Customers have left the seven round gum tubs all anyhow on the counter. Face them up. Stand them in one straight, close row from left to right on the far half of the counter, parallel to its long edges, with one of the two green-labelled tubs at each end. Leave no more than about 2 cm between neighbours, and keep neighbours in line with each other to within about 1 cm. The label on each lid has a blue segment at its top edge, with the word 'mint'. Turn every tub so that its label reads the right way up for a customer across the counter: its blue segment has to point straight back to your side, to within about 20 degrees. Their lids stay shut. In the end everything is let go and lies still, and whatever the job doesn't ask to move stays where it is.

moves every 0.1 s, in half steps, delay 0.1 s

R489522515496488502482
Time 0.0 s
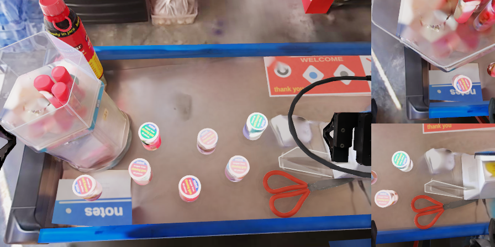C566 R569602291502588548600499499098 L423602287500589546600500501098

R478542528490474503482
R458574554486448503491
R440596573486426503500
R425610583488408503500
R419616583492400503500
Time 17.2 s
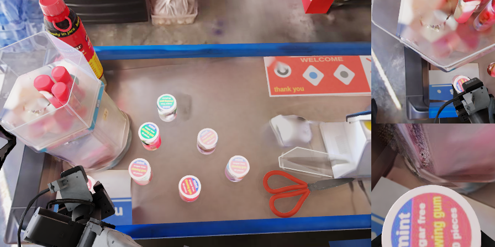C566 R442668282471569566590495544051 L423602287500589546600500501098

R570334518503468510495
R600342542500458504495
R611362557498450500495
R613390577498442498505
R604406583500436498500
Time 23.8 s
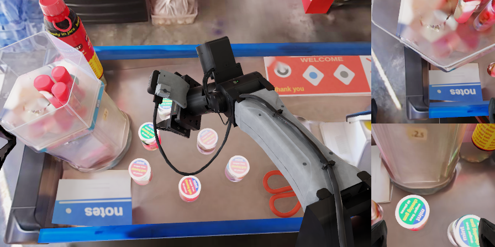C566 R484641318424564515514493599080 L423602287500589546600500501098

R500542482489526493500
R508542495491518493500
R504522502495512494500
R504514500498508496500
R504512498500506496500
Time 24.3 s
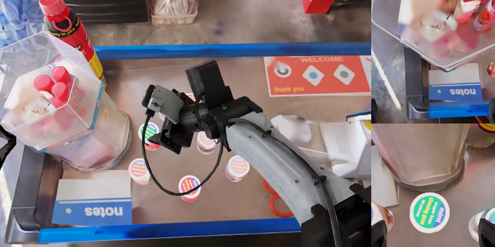C566 R483647314427566518524500597080 L423602287500589546600500501098

R502512498500504496500
R502510498499504494500
R502510498499504494500
R502510498500504496500
R502510498500504496500
R502510498500504496500
R502510498
R502510498
R502510498
R502510498
R502508498
R502504500
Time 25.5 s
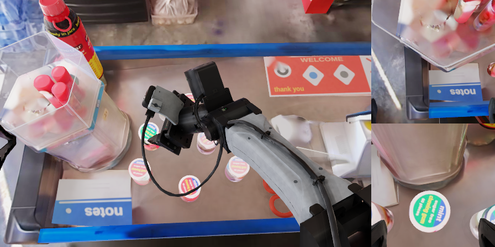C566 R483649314428567519526500597080 L423602287500589546600500501098

hold
hold
hold
hold
R474496506502502500500
R449496514
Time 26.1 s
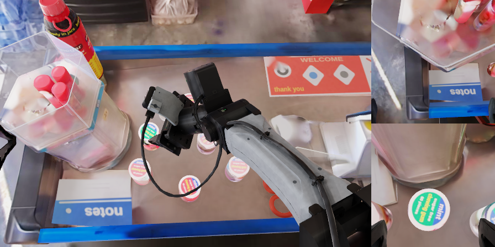C566 R483649314429568520527500596080 L423602287500589546600500501098

R451540510500504498500
R467582513
R493596509498506496500
R508606497492504495500
R506574497494502497500
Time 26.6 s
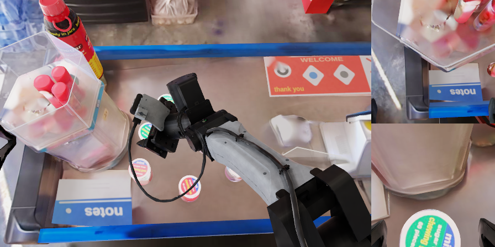C566 R475660316429566522528497596080 L423602287500589546600500501098

R504546498
R502524500498502498495
R502514500498500498495
R502514500498500498490
R502514500498500498490
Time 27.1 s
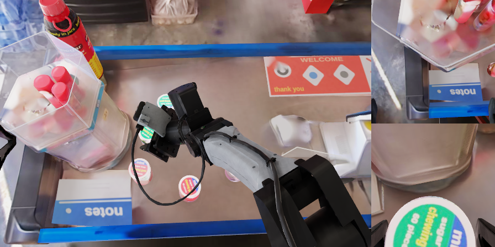C566 R476666315429567522528498596074 L423602287500589546600500501098

R502514500498500498490
R502512500498500498490
R499480506502502500490
R495446514508502503490
R510420519508510503490
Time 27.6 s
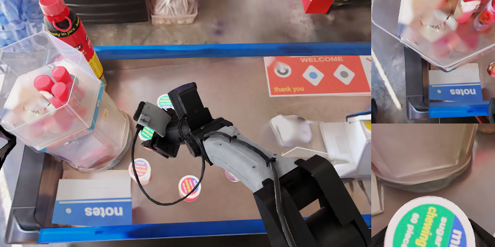C566 R476666315430568522529498596054 L423602287500589546600500501098

R520390524510516505490
R555366527510540505490
R585356529508560505495
R625374533504586504495
R654402541498604502495
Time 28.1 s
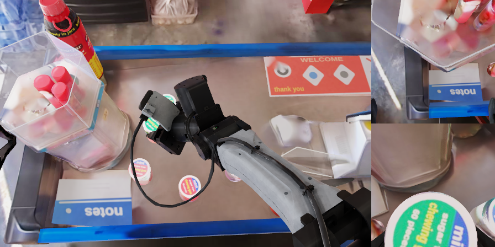C566 R483650315435567536546497589050 L423602287500589546600500501098

R671438546494616501505
R681456547496622500500
R686468542498626500500
R690472538500628500500
R692480540502630500500
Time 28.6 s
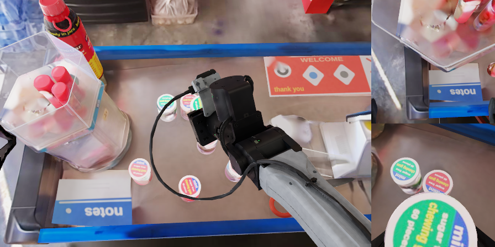C566 R513642322472570565592499540050 L423602287500589546600500501098

R692488544504630500500
R693492546510630499500
R691494548514628497500
R689502546516626497500
R687504548520626494500
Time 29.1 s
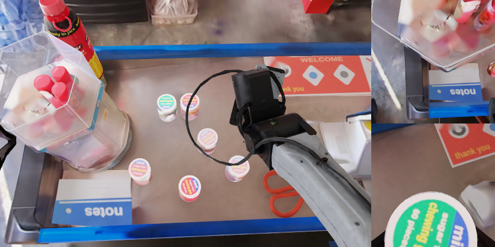C566 R547647327527574561593495465050 L423602287500589546600500501098

R673504551523618492500
R661504552525612490500
R631508547525592490500
R606512543525574488500
R573514528521550490500
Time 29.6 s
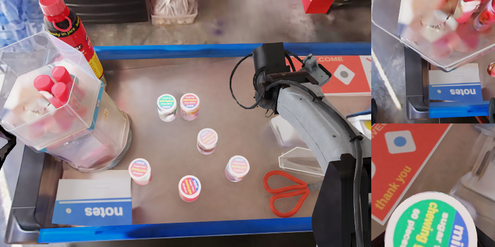C566 R575656335563571532551494414050 L423602287500589546600500501098

R552514518517534490500
R529510510509518493500
R515508509505508494500
R515498509505506494500
R514494505503506494500
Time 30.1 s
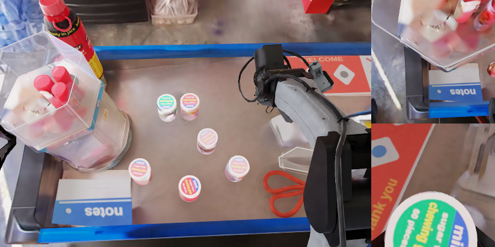C566 R579663337567570525538497407050 L423602287500589546600500501098

R516494503501506492500
R518494502501504492500
R518492502501504492500
R518492502499504492500
R518492500499504492500
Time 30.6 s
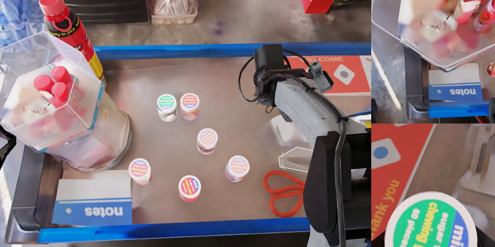C566 R579663337567569526537499407050 L423602287500589546600500501098

R518492500499504492500
R518492500499504492500
R518492500499504492500
R518492500499504492500
R518492500499504492500
R514494501499504492500
R512494503
R508492503
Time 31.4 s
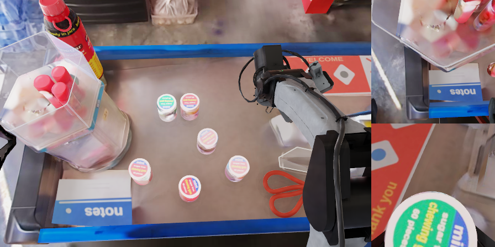C566 R580663337569568525537497407050 L423602287500589546600500501098

R506490505
R506488505
R506488505
R506488505
R506488505
R506488505
R505490506
R504492504
